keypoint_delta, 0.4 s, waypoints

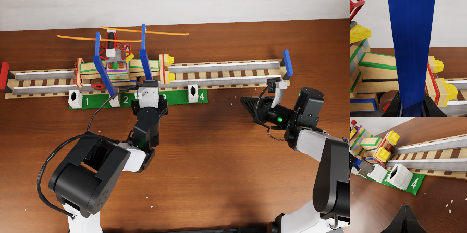R 206 797 373, -75 32 57, 62 62 47, 0. L -75 781 418, -1 15 99, 100 -3 2, 16. Camera 899, 0 93 37, 100 0 0

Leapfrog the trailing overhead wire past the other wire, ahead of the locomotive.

R500500500500500500500500500 L502505503476523495509520494
